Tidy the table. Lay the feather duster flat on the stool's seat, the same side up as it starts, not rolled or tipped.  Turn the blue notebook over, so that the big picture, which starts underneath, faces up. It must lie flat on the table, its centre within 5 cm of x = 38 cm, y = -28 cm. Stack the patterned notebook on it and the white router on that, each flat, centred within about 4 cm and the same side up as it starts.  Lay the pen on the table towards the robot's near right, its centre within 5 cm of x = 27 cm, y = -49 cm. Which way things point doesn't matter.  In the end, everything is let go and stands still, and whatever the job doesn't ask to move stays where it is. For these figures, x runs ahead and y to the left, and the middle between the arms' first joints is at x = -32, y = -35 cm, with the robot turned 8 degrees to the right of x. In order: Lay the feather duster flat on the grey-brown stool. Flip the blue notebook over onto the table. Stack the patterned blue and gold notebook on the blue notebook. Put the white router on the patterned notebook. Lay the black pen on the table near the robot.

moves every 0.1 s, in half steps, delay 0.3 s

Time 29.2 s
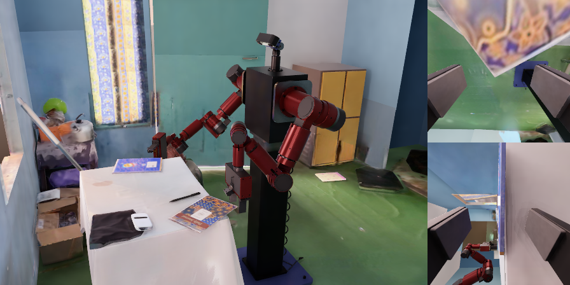C520 R421684693475501403501600501057e494663797 L526685569501600500464500593078e569663582

R496502482500500500485
R499498487499498502494
R498498489499498502494
R495502485500500500494
R498500489500500500463
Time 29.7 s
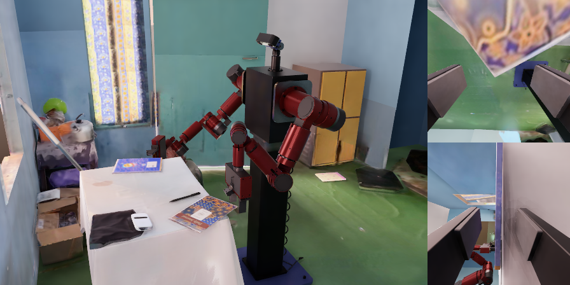C520 R421684689475500403500600500040e494662790 L526685569501600500464500593078e569663582

R501498496500500500465
R500498500500500500482
R500500500500500500494
R500500500500500500494
R500500500500500500494
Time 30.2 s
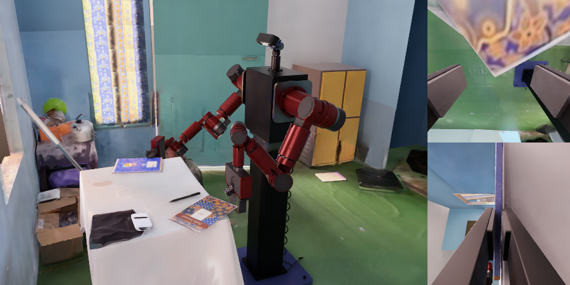C520 R420685687475500403500600500007e493661787 L526685569501600500464500593078e569663582

R500494500
R500486500
R499482502
R499480502
R499480502
R500480500
R500482500
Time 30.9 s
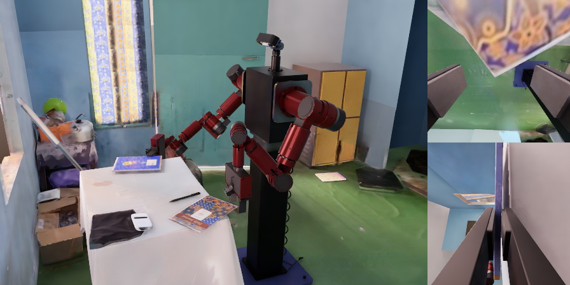C520 R420680687475500403500600500007e493661790 L526685569501600500464500593078e569663582

R501484503
R501492503
hold
hold
hold
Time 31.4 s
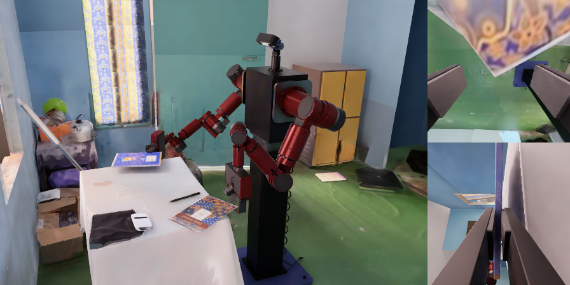C520 R420677687475500403500600500007e492661793 L526685569501600500464500593078e569663582

R503494493502498505494e497496497
R509476469510492519494e485486494
R518452445521488536494e471472491
R526432431529484554494e460462492
R527420427530484567494e455450490
R527410429531486576494e451442488
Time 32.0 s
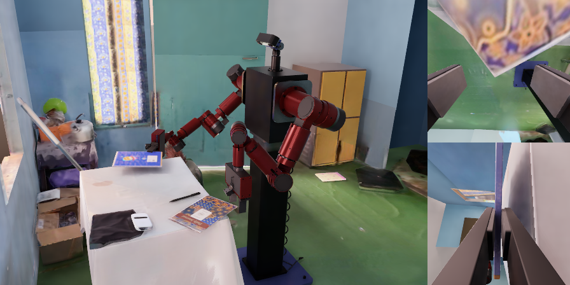C520 R422672681480505402486599508007e489657792 L526685569501600500464500593078e569663582

R529404434529488583494e453438489
R525400443522490583494e457436488
R528406453517492579494e463440490
R529416464511492568494e471446493
R524434475506494551494e478458496
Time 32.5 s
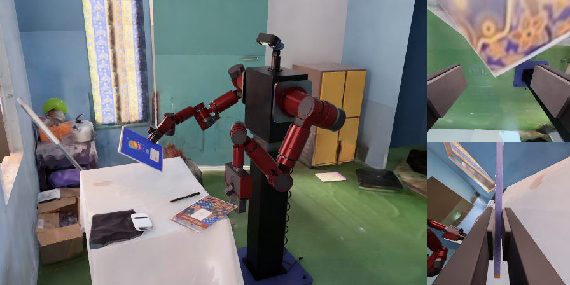C520 R430650663481520404424560527007e478644790 L526685569501600500464500593078e569663582

R514460486503498531494e488474498
R507484494500498511494e496490499
R501496498
hold
hold
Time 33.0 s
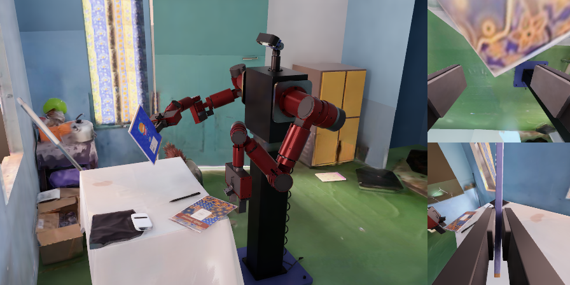C520 R435636657478517404406524526007e473635788 L526685569501600500464500593078e569663582

hold
R501500498500500504494e498496499
R504502491504498512494e499496491
R504506482509498521494e503498480
R504508472511496532494e505498470
R507512464515494540494e508498460
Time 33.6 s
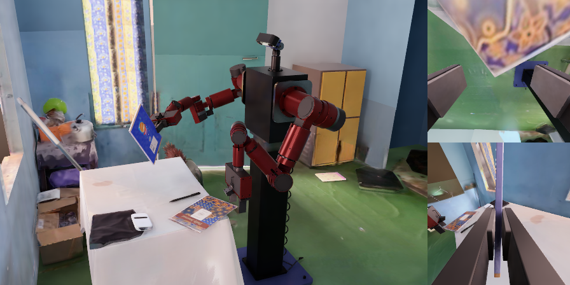C520 R435637656478518404405520525007e473634787 L526685569501600500464500593078e569663582

R509518459519494546494e510498455
R509520454522492551494e514498450
R509524452523490553494e518496447
R509528452526490557494e521496444
R510534455528490557494e524494443
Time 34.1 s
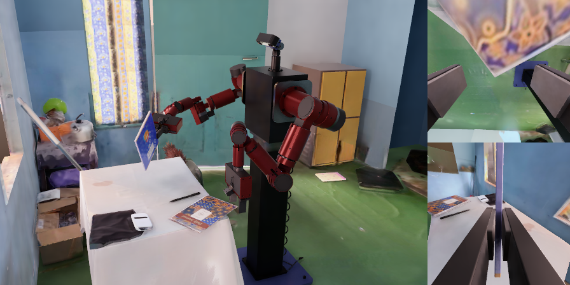C520 R436642647474525407405477520007e475634777 L526685569501600500464500593078e569663582

R510534457528490555494e525494443
R508536460532492552494e527492444
R511532466530490550494e528492448
R511530470529490547494e528494455
R509530476527492542494e528494459
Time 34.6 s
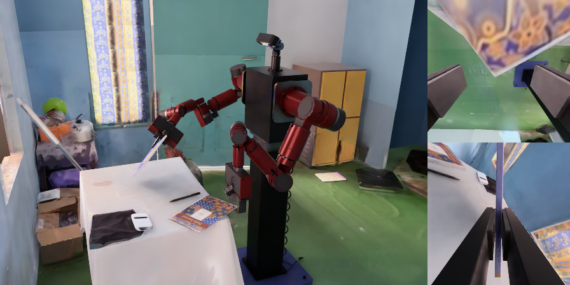C520 R437652637466535413429429499007e481633763 L526685569501600500464500593078e569663582

R510524478523490536494e524494464
R508518484519492529494e521494474
R506512489516494521494e516494480
R507504492508496512494e509496488
R504500495e504498495
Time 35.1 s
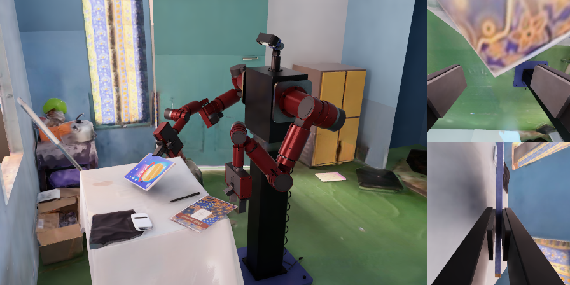C520 R438660632458542419460412475007e487631754 L526685569501600500464500593078e569663582

R503498497
R503498499
R501496498
hold
hold
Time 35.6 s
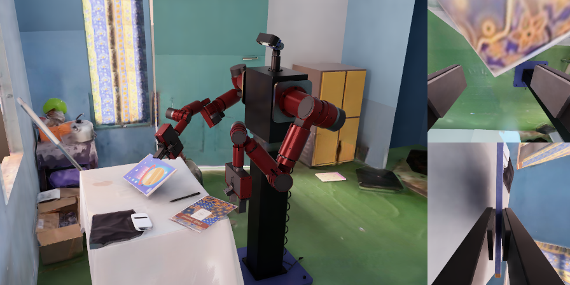C520 R438661631457543420464411471007e489631751 L526685569501600500464500593078e569663582

hold
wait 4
R500510500
R501518498
R503522499499500502494
R503522499
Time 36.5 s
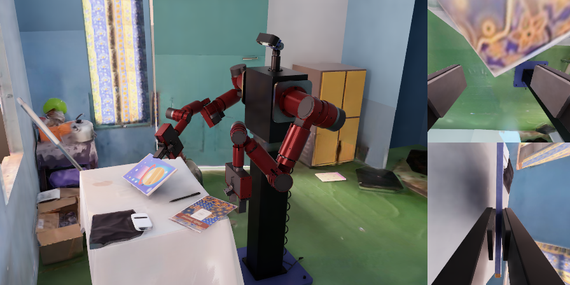C520 R438662631457542420465411471007e490631751 L526685569501600500464500593078e569663582

R502522501
R503520499
R503510499500498500514
R502504501501498498510
hold
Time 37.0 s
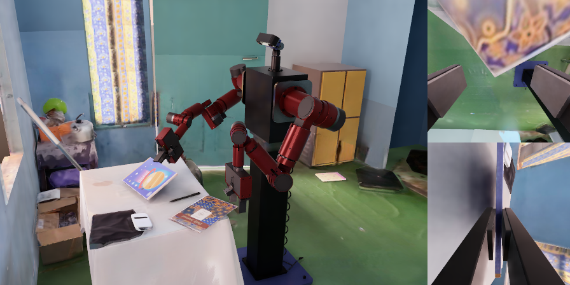C520 R438666631457542420466410471007e491633751 L526685569501600500464500593078e569663582

hold
hold
hold
hold
R500506500500500500512
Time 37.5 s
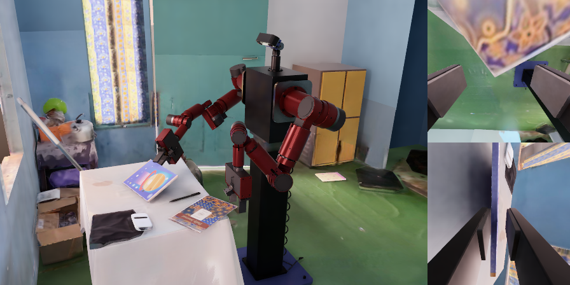C520 R439667631458542420466411471017e492633750 L526685569501600500464500593078e569663582

R500510500500500500512
R501514498500500500519
R501516498500500500515
R502516501500500500519
R502516501500500500515
R500518500500500500520
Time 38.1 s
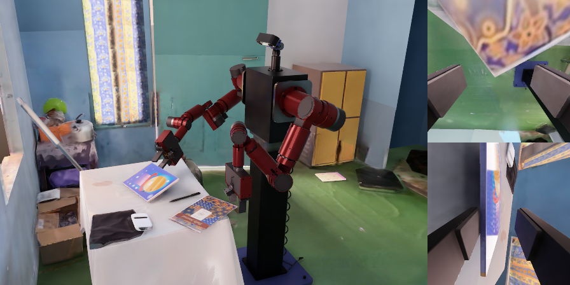C520 R438669630458542420466411471045e493634750 L526685569501600500464500593078e569663582

R503518499500500500516
R511512506501500498507
R517504513
R507502511
R505500510
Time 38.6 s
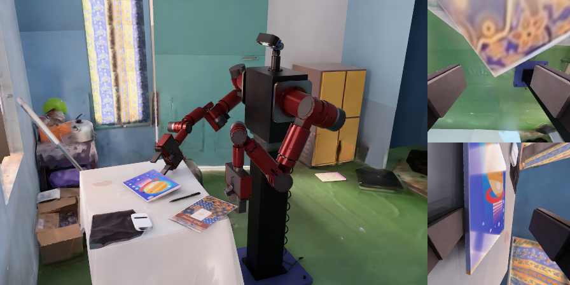C520 R440673631458542420465411471077e494636750 L526685569501600500464500593078e569663582

R511498511
R511498511
R509490510e500518513
R509482510e500516513
R512478507
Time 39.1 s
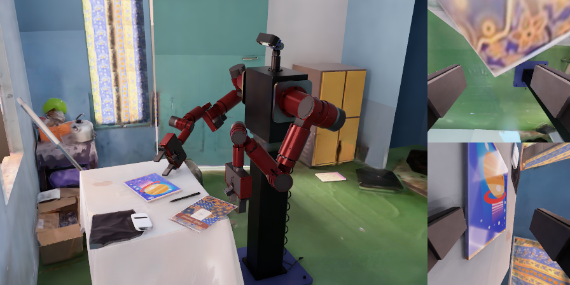C520 R443673634458542420466411471078e491638755 L526685569501600500464500593078e569663582

R508478507
R508480507
R506482507
R502490505
hold
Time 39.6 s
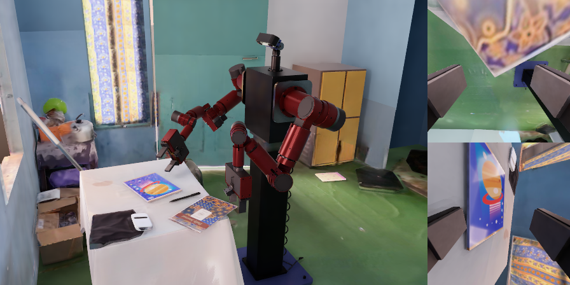C520 R445668636458542420466411471078e490640758 L526685569501600500464500593078e569663582

hold
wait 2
R502502505493504491500e501510509
R502500524471510464500e500538539
R490492556447518431500e504570576
R461482605427530409500e514590612
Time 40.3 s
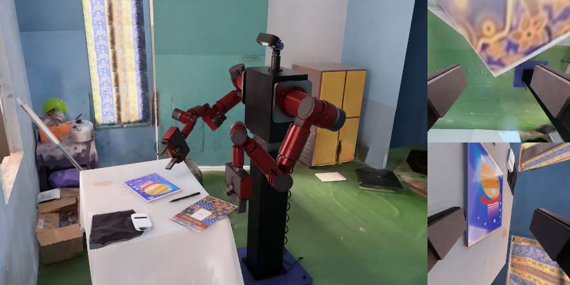C520 R446666637458542419463411473078e489644763 L526685569501600500464500593078e569663582

R427466656415542402500e532596638
R397456707413548408500e550590651
R388452742416548422500e563572652
R400456744425544438500e568550639
R429466708443534457500e559528610
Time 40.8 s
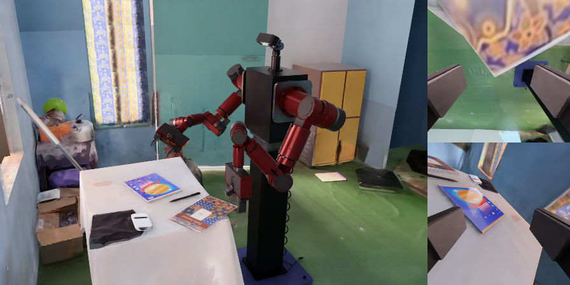C520 R433656668455511412413472541078e495661787 L526685569501600500464500593078e569663582

R462480631468520477500e539512568
R487496551490508492500e515504527
R498500510
hold
hold
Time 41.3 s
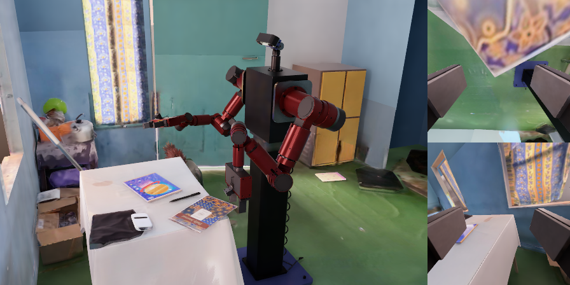C520 R417647711434494425426525563078e506670812 L526685569501600500464500593078e569663582

hold
L503502499504500500500e501500498
L508504495513504499500e503496493
L516504491526508499500e504492484
L518500492538508501500e505490481
L517494494544508508500e506488479
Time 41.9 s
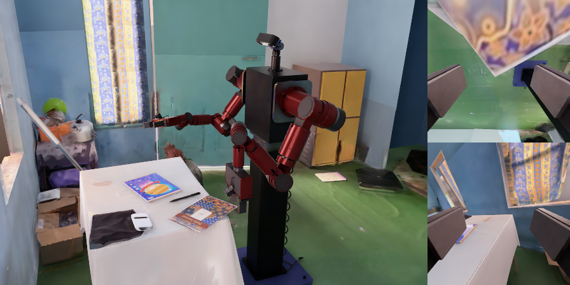C520 R417647711434494425426525563078e507670812 L527685569501600505466496594078e570662581

L512484496547510518500e508488479
L506476500546510526500e507488481
L500470500541508528500e506490485
L498472499531504526500e502492488
L499480497517502517500e503496493
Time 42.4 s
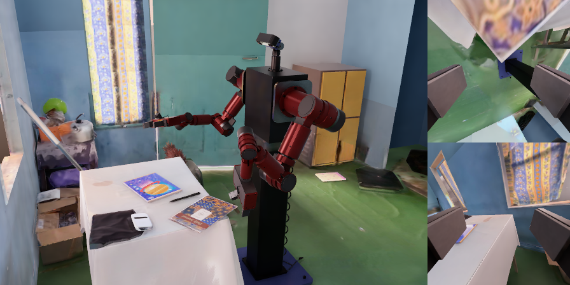C520 R417647711434494425426525563078e507670812 L530683569493589545480455587078e571660577

L499492497506500507500e501498496
hold
hold
hold
hold
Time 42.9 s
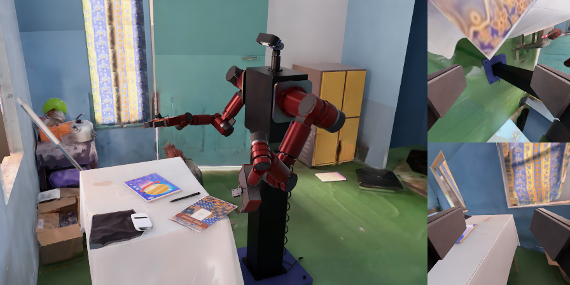C520 R417647711434494425426525563078e507670812 L530678569483580558488440579078e572659575

L499504502506498500500e503502499
L499512504520492503500e513506499
L497520501536482507500e525512496
L493522495550470514500e536516494
L490516486559462520500e543518495
L490508471560454522500e543516495
L492498454557450525500e542516496
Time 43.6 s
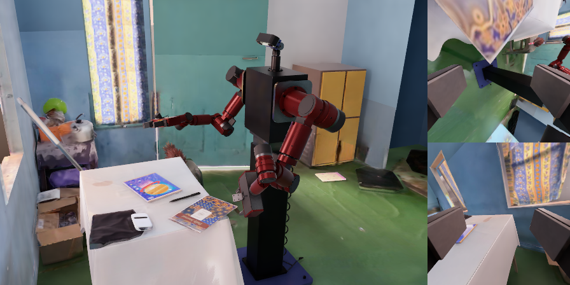C520 R417647711434494425426525563078e507670812 L528682569465556575484417554078e577661574

L495492445550454527500e537512497
L499490446537462520500e529508498
L503494465521476512500e517506500
L503498486507490505500e506504502
hold
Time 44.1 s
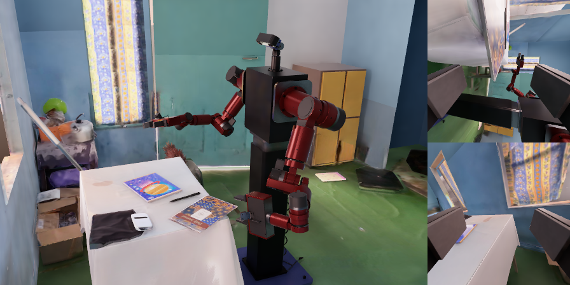C520 R417647711434494425426525563078e507670812 L526680557428511569493401508078e585664574

hold
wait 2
L496506505504500501494
L489510511505500504494
L486512514506500507490
L484512513508500507492
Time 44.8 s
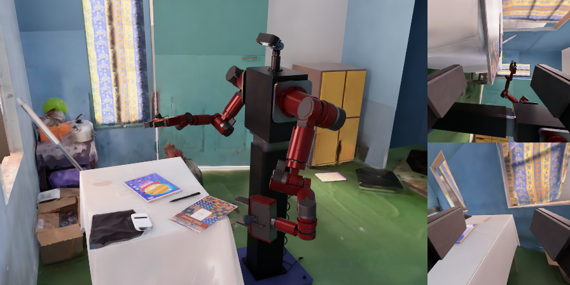C520 R417647711434494425426525563078e507670812 L525681556426508567494400505074e587665574

L484510515507502505485
L484510515505502504487
L490506509501500503495
L490502509500500500485
L487502512500500500485
